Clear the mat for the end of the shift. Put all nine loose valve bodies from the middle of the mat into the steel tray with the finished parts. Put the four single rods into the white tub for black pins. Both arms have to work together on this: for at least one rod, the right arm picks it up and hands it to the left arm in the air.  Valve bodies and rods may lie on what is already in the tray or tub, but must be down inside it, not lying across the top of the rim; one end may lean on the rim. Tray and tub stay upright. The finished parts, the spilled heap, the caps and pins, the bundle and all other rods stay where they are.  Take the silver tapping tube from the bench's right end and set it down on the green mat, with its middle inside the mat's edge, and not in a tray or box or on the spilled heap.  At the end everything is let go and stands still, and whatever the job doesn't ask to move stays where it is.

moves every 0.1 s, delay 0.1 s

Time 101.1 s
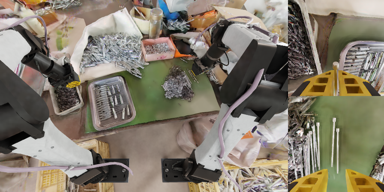C564 R565625347496599511592499540021 L419617323523597509587475543003

R509520486492501496500 L438519487490495522500
R508517489493501496500 L456528492493497515500
R506515491494501497500 L468535496496498509500
R504512494496501499500 L482536495497498504500
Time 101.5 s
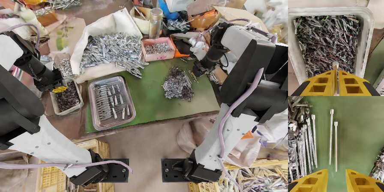C564 R567628345499600507592498540021 L402622320503600502588496548003

R502506496 L493537491495499501500
R500501499 L498528492496499499500
L498518494497499499500
L498512495
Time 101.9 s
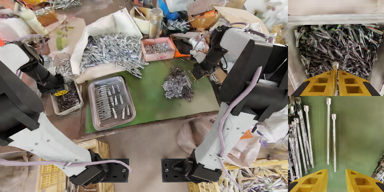C564 R568630343500600504592498539021 L399630320500600501588499548003

L498510496
L498510496
L498510495
L498509496
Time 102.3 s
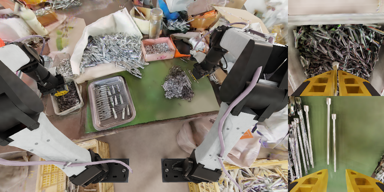C564 R568630343500600504592498539021 L399631319500600501588499548003

L499507497
L500503499
hold
hold
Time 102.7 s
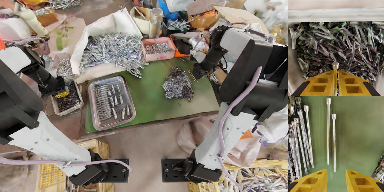C564 R568630343500600504592498539021 L399633318501600499587499548003

hold
R503504499499500500500 L500500500500499500514
R507507497 L500500500500500500511
R508512496497500501500 L500491500500500500505
R508516495496500501500 L500483500
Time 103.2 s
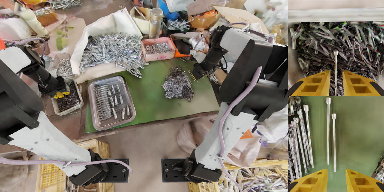C564 R568631343500600504592499539021 L399633318501600499587500548015

R505518496495500501500 L499467502
R503515497496500501500 L496452506502500502500
R503509498 L493449510505500504500
R503505499 L493453510506500505500
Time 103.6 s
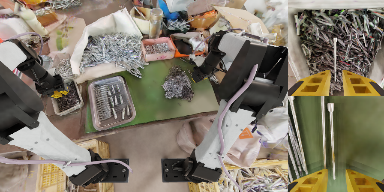C564 R569636342499600499592502539021 L400627317504600495587499548015

R503504500 L495464507505500504500
R503504499 L496471507506500504500
R503504499 L496476506506500504500
R503504499 L497477506505500504500
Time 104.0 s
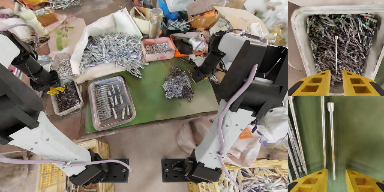C564 R569636342498600499592502539021 L399622318503600495587500548015

R503504499499500500495 L497477505505500504500
R503504499499500500495 L497477506505500504500
R503503500499500500494 L498480505505500503500
R503501500500500500494 L499487504503500502500
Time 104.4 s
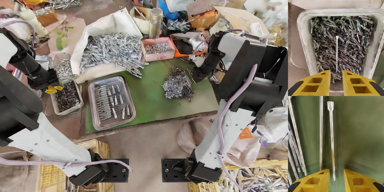C564 R569637341498600498592502538017 L399620318502600497587500548015

R502501500500500500494 L500495501
R501501500499499500495
R500501500499499500495 L501503500
R499501501500500500495 L501502501
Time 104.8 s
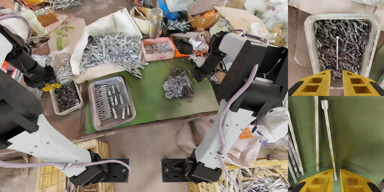C564 R570637342499600499592502538005 L398616319500600500587500548015

R498501501 L501502500
R498501500 L500502500
R498501500 L500503500
R498501500 L500502500
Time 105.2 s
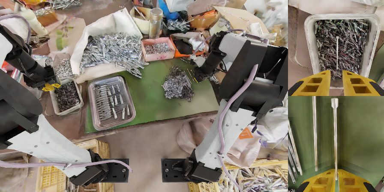C564 R570637342499600499592501539002 L398616319500600500587500549015

R498501500 L500502500
R498501500 L500502500
R498501500 L500503500
R498501500 L500503500
L500503500
L500503500
L501502500
L500502500
L500502500
L500502500
L501502500
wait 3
R500494501501500500500 L510500501500500500513
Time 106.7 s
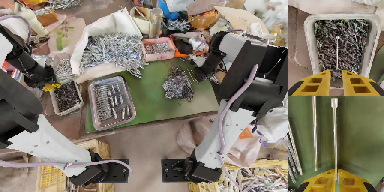C564 R570637342499600499592501539002 L398616319500600500587500549015

R500488503503500500500 L520498503500500500513
R501479506506500499500 L542496507501500498507
R501470508508500498500 L561493508501501496500
R501462509510500498500 L574486511506503489500
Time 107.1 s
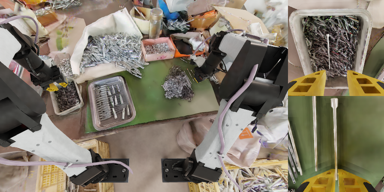C564 R570637342499600499592501539002 L405618321501600497588500548027

R502455510512500497500 L578480514510503482500
R497443509512500498500 L581480514513504475500
R490435506510500499500 L586482513513506470500
R474439504507502507500 L590482513514507466500
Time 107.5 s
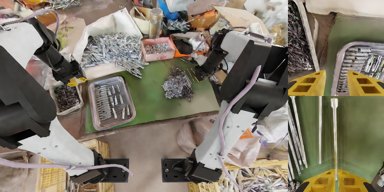C564 R570632341498600499592502539002 L428615326517598503589483542027

R459446505505504514500 L592480514514508464500
R438454501502506523500 L591478515515508464500
R425459499500507529500 L592477513515509463500
R416463497498508533500 L592475511514509463500
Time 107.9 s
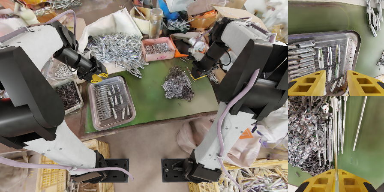C564 R557624337482598491592520534002 L454614332548587511582451531027

R413465496497509535500 L592473509513509463500
R411467494496510537500 L587475507510507468500
R410469490493510538500 L583478503506505473500
R412470485491510538500 L564485498501503481500
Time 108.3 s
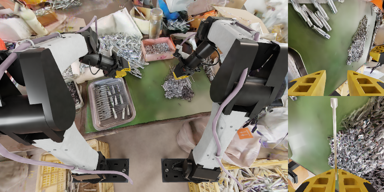C564 R531619334450585485581553524002 L481612339572567518566426513027

R415468485491509537500 L547491493497501487500
R432468489494508529500 L525493492496499492500
R447467494498507522500 L512493491496499495500
R469469499502505514500 L506493492498500496500
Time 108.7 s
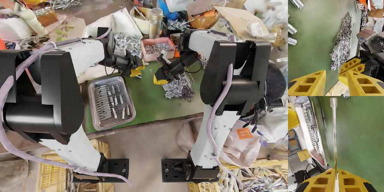C564 R507618328425562478562578509002 L494611340579559517558419513027

R483470500504504508500 L505492493500501496500
R492471502506502505500 L505492493501502496500
R495473501507501503500 L505492493502502497500
R496475501508501503500 L505492494502502497500
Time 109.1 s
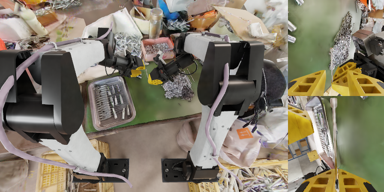C564 R502617328420556479557582504002 L494611340579559517557419516027

R496475501508500502500 L504492496502502498500
R496478501507500502500 L503493498
R497485500505500501500 L501496499
R498493500
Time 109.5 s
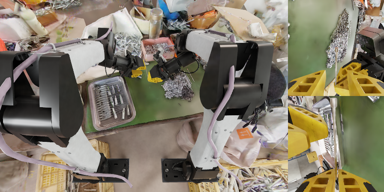C564 R502611328419555482555583507002 L496610338581556516555417514027

hold
hold
hold
hold
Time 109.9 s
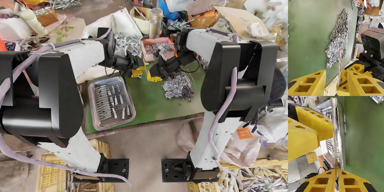C564 R501610328418555483555583508002 L496609338581556516554417514027

hold
hold
L506504502
L511508504
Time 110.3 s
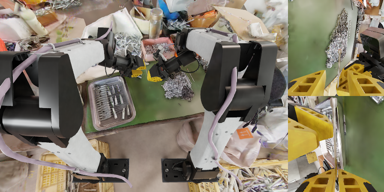C564 R501610328418555483555583508002 L496609338581556516555417513027

L516512504
L516517503497498501500
L509518502495497501500
L503516501494496501500
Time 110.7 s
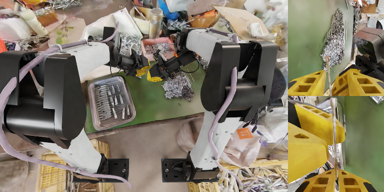C564 R501610328418555483555583508002 L501609339582554517554416507027

L498515502494496502495
L498514502494497502495
L498513502495497502494
L498512502495497501494
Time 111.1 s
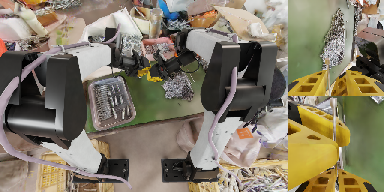C564 R501610328418555483555583508002 L502610339582555517554416509022

L498512502496498501494
L499510501497499501494
L499507501498499501494
L499502501500500500495
